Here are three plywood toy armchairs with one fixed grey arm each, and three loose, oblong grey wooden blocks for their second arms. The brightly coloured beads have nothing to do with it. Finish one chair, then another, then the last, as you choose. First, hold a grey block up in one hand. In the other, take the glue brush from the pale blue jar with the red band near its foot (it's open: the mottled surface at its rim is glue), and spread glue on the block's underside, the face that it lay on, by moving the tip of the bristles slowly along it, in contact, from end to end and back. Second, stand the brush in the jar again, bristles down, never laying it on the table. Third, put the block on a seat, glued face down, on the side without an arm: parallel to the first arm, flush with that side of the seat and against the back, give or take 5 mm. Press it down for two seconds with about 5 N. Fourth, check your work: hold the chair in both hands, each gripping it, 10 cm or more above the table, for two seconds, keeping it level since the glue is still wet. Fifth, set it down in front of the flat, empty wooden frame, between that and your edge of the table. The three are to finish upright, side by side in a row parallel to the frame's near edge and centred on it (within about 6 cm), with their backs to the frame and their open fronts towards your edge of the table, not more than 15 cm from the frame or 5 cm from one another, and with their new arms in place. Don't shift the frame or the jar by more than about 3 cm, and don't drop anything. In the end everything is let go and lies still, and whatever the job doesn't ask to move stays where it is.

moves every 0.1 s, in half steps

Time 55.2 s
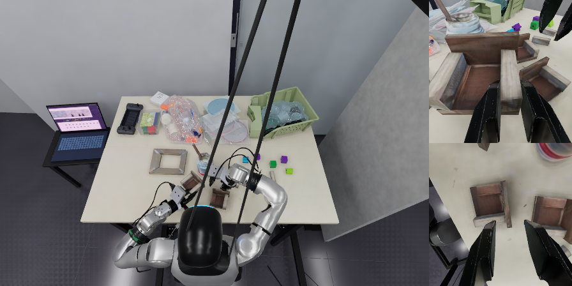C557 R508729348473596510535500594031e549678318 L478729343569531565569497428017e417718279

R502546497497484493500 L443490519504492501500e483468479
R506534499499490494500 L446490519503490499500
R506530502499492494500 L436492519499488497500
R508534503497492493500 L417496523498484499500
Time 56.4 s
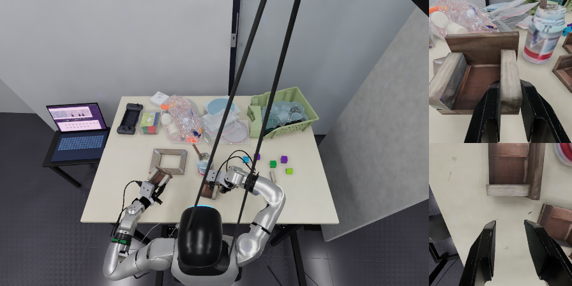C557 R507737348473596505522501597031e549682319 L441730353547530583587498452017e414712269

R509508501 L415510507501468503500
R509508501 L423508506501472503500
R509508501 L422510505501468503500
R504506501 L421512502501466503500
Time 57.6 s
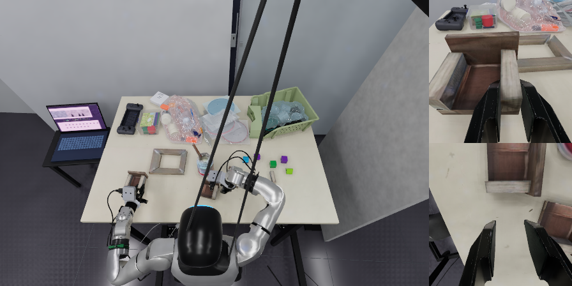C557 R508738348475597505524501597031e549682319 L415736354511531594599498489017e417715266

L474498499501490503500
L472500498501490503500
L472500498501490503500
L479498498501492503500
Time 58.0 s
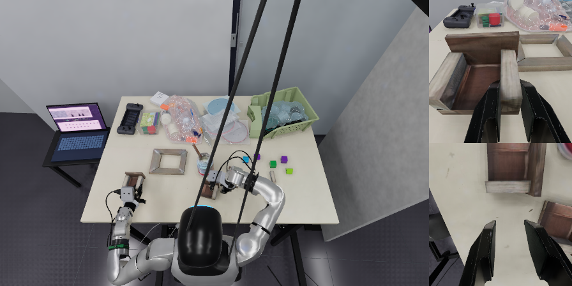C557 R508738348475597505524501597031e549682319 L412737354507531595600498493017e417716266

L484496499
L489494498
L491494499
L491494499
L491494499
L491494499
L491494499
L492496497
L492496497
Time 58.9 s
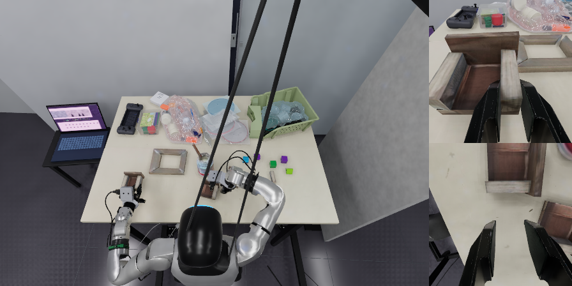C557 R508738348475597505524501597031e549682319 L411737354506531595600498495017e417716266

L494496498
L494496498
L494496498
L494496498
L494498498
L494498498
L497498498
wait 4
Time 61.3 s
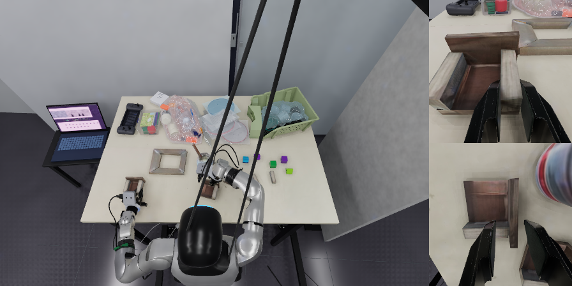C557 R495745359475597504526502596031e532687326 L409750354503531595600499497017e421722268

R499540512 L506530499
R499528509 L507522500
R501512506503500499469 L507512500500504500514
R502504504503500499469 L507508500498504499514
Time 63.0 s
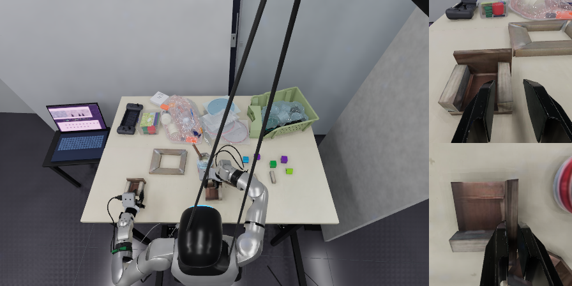C557 R498747357474596496491501600009e536688325 L410745351505531595600500495031e419719264

R512494489503452499492 L512456493500502493508
R512498489501456498492 L517454497500502493505
R512500489500458500492 L517456500500502493500
R510506492500468500492e509514497 L521458502499502494500
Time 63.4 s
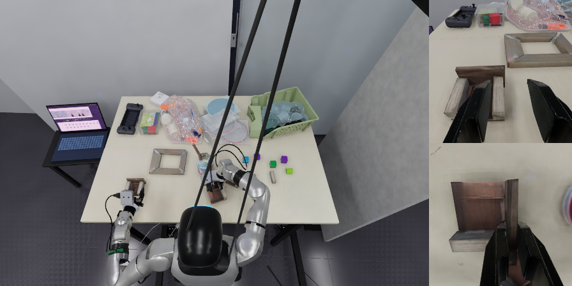C557 R500748355476597490466501594009e537688325 L412736351507530595600498493037e418714262

R509512494502476501492 L521460505499502494500
R503510499502486501492 L523464506499502494500
R501504503503492502492 L524468507498502492500
L518482502497500493500
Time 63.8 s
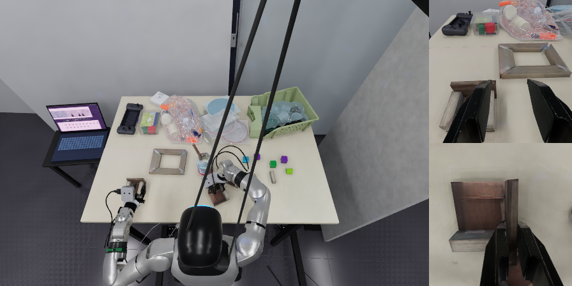C557 R501750354477597488458501591009e538690325 L416729352509530595600496491037e416712263

R499500502502500501519 L518488502
R500500500500500500519 L517488504498500496500
R500498500500500500513 L518488505
L512494503
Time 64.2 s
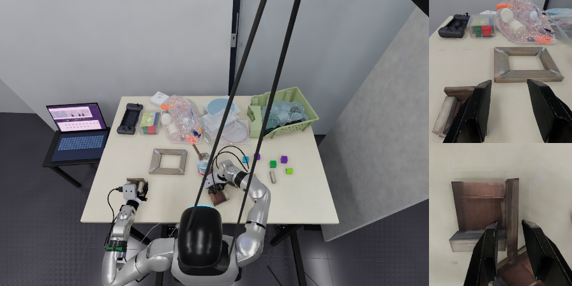C557 R501750354477597488458501591026e538690324 L419726353510530595599495491037e415711264

R500492500 L511496502
R500486500 L511498502499500497500
R501482503 L514496505
R499478504 L514498505498502496500
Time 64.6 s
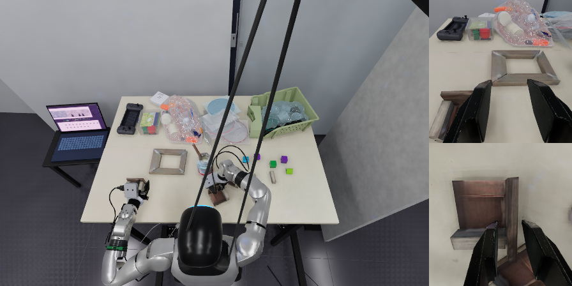C557 R501750354477597489457501590026e538690324 L421725354510529595599494491037e415711264

R499476504 L515500503
R501480503 L512504501
R499486502 L507504500
R497490501 L503506499
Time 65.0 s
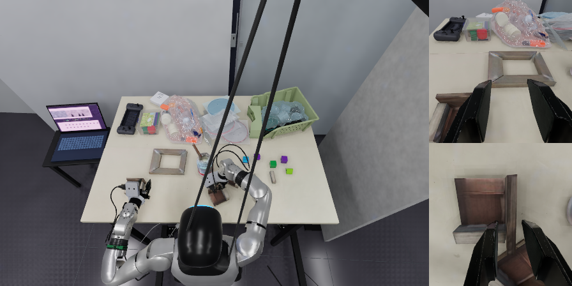C557 R502748354478597489457501590026e539689324 L423724354511530595599494490037e415710265

R496490502 L501508498e504510501
R496490502 L501508498e504510501
R498490503 L500506500
R498490503 L497504501
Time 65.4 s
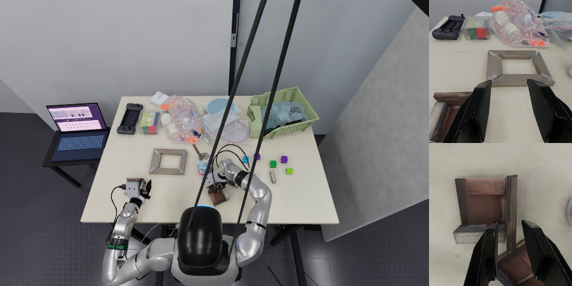C557 R502748354478597489457501590026e539689324 L423724354512530595599492490037e415711265

R498490503 L498504499
R498490503 L497506498
R498490503 L497506498
R496494502 L496506499
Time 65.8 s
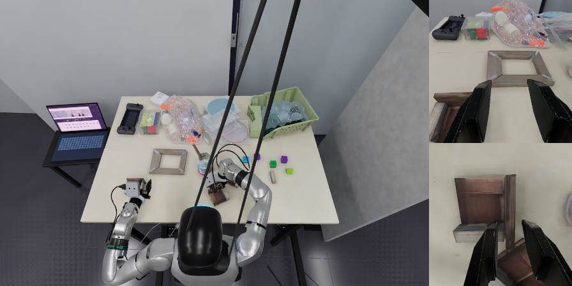C557 R502747355478597489457500590026e539689324 L423724354512530595599493490037e415711265

R497494501 L496506499
R497494501 L496506499
R496496499 L496506499
R497496501 L498506499
R497496501 L498504499
R497496501 L500504500
R497494501
R497494501
R497496501 L499504497
R497496501 L499504497
R497496501 L498504499
R497496501
R497496501
R503472502499504504514 L515496506499500497500
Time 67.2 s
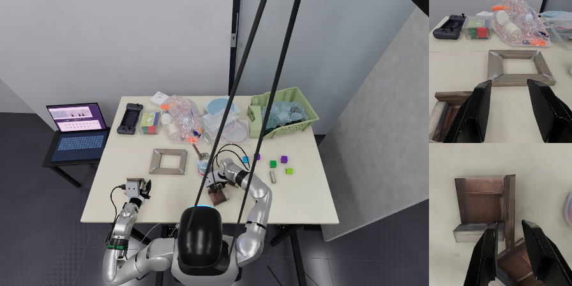C557 R502746355477597489458500591029e540688324 L423724354511530595599493491037e415711266

R511448505501508506514 L529492510501502496500
R519450504502516511507 L544492513499502494500
R523468501504522515500 L550494512499504494500
R526488501506528519500 L551496513497504493500
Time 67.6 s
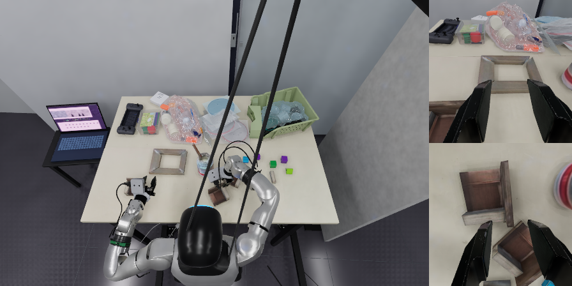C557 R507739356471596495468496595039e546684321 L430722357513528595599491489037e415712270

R529500500507532522500 L551498513496504495500
R529506500507534524500 L551500513496504495500
R527504504507536524500 L553502512496504495500
R527504504507536524500 L553504512496504495500
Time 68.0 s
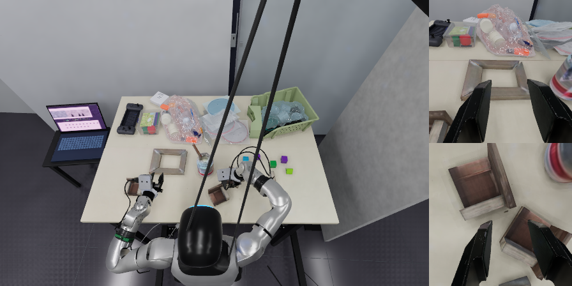C557 R513740357460592505488489599039e554685316 L437720360515528595599489488037e414713275

R528502505510536524500 L554504513496504495500
R530502506510536524500 L554506513496504495500
R527502506510534524500 L554506513495504494500
R527502506509534526500 L554506513493504495500
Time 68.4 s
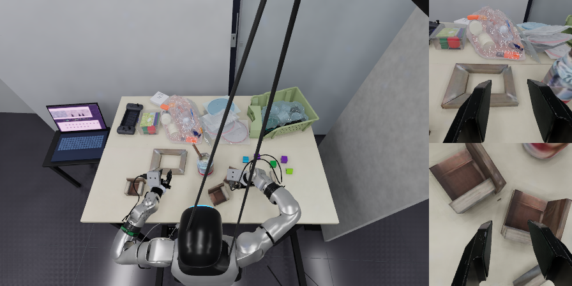C557 R522742358451584523516483597039e562687308 L447718364517527595598486486037e416716283

R527502506511536527500 L554506513495504497500
R529500508511536527500 L554508510495504497500
R528500509512536525500 L554508510496504495500
R529498510512536525500 L554504513496504495500
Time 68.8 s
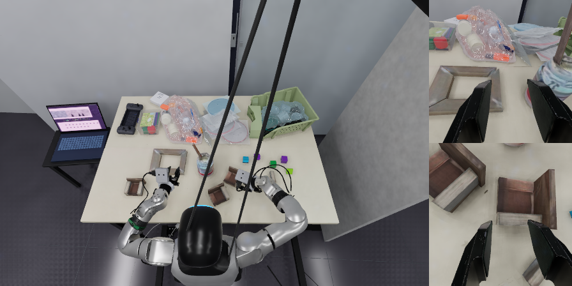C557 R528743358447576538538481591039e566688302 L455718366519527594598484485037e419718290

R530500509512536525500 L553502514495504497500
R533498508512538525500 L550504515497504498500
R533498508512538525500 L551504513497506498500
R535498509511538527500e511516469 L551502513
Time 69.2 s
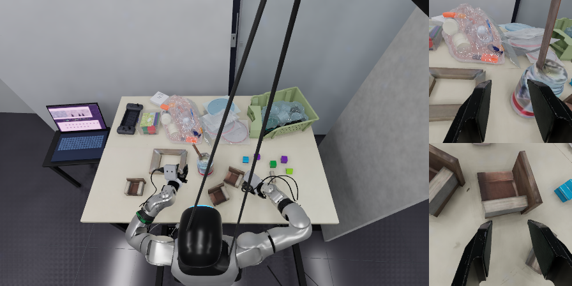C557 R535745359449565556562484576039e569690296 L465717370522527594597480483037e424720298

R536500510511538527500e511518473 L549496517498502499500
R538492516515538525500 L548496515498502499500
R541488518516538523500 L544496513498504499500
R541496511511538522500 L538496512
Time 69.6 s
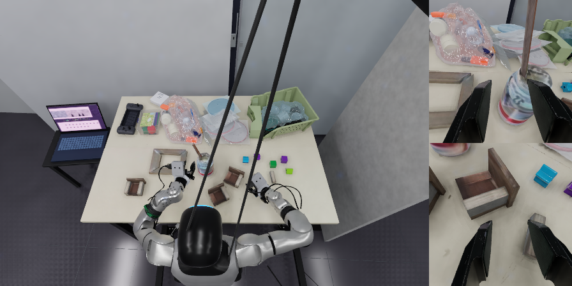C557 R541746360454554570580490560039e570693292 L472716372524528593596478482037e429721305

R539498510510534521500 L532494510500502500500
R532498507509528516500 L524494507
R525500505507522515500 L518494505
R519502504504518512500 L515494503500502500500
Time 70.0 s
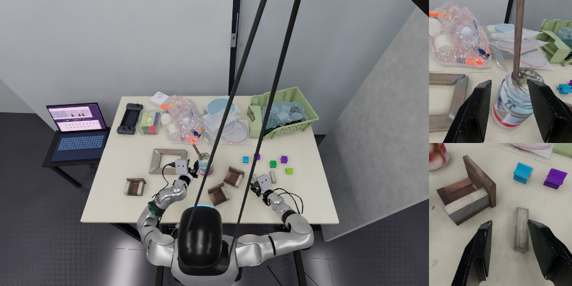C557 R546746362461547579588494547039e571694291 L475716374524528593596478482037e432721307

R521502502505518511500 L515494503
R521504502503518509500 L516494501
R514504500502514508500 L516494501
R513502499502512508500 L516494501
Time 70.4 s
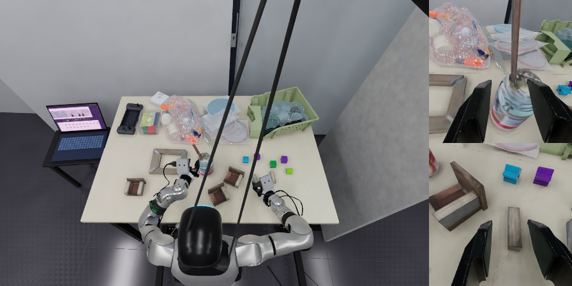C557 R549746362466543584592499538039e571696290 L476715374524528593596477483037e433721309

R516504499503512507500 L517494500501504498500
R511504498501510506500 L516494499
R507504497501506503500 L513494499
R505504496 L510494500
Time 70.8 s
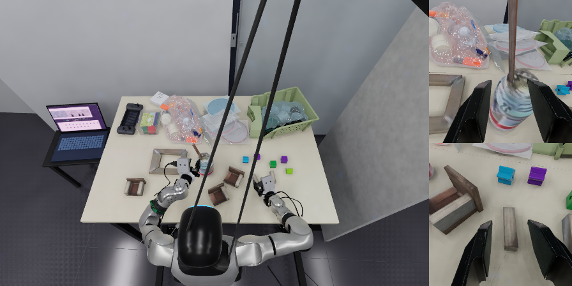C557 R550746363469541586594500534039e571696290 L477715374524529593596477482037e434721309

R503504495 L510494500
R502506494 L510492500
R502506494 L510492500
R503506495 L510492500
R503506495 L510494500
R502506494 L508494498
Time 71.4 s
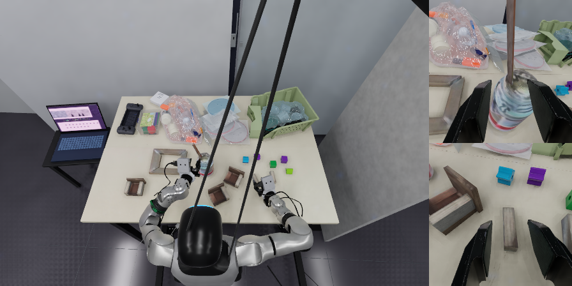C557 R550746363469541586594500534039e571696290 L478715374524528593596477482037e434721309

R502506494 L507496497
R502506494 L506496499
R502506494 L506496499
R502506494 L506496499
R502506494 L506496499
R503506495 L506496499
R503506495 L506496499
R502502497 L506496499
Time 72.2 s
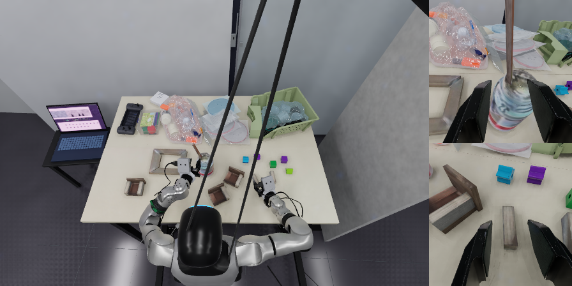C557 R551746362469541586594500534039e571697290 L478715374525528593596477481037e434721309

L506496499
L503498499
hold
hold
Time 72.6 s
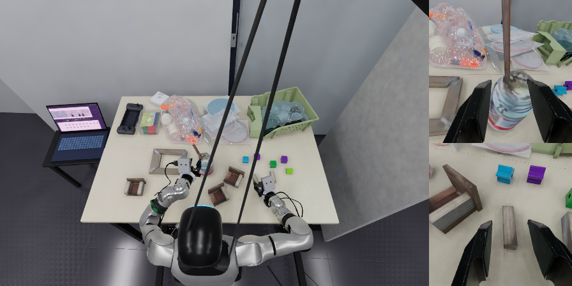C557 R551746362469541586594501534039e571697290 L478715374526528593595477481037e434721309

hold
hold
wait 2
R499508504 L500500510
R497516508 L502502518
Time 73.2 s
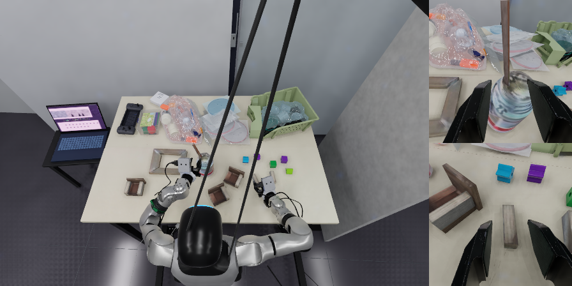C557 R551747362469541586594501533039e571697290 L479714375526527593595477480037e434721309

R496534517 L506508538498500499500
R493544522 L511512551
R495540521 L511514558497500498500
R499528516 L509518557
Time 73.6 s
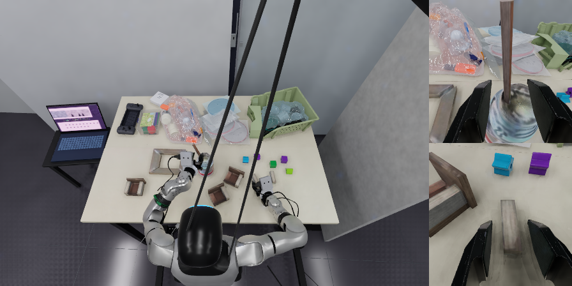C557 R550754366471541586595502531039e569703293 L481716383527528592595475480037e438719313

R499514509 L507516543
R498506503 L504512529
R494502501498496499460 L501504516499498502462
R493502500500496500460 L503500507500500500462
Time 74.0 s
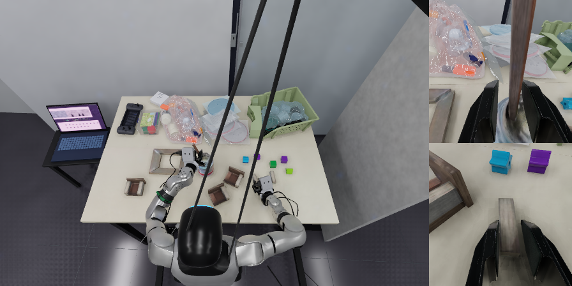C557 R550755367471541586595502531020e568705293 L482718388527529592595475480015e440718315

R494502501498496499476 L503496502500500500477
R496504499498496499484 L501498503500500500493
R496504499498498499484 L499498502500498500493
R496502499500498500484 L499498502500500500493
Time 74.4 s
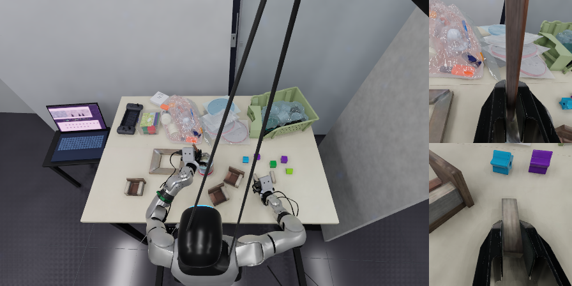C557 R550755367470541586595502532017e568704294 L482718388527529592595475480007e440718315

R496488502 L497486501
R497474505 L496474499
R496444519502504497490 L491442496
R498420535504512498490 L487418494
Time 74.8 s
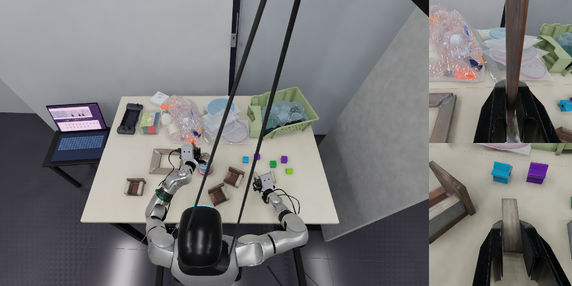C557 R551748368471541587595500532017e569701294 L481712388526529592595476481007e440715317

R497408554507520497490 L488400492
R498410567508524498490 L492396490
R501410573508528498490 L496392492
R507410575508530498490 L493394495498502499493
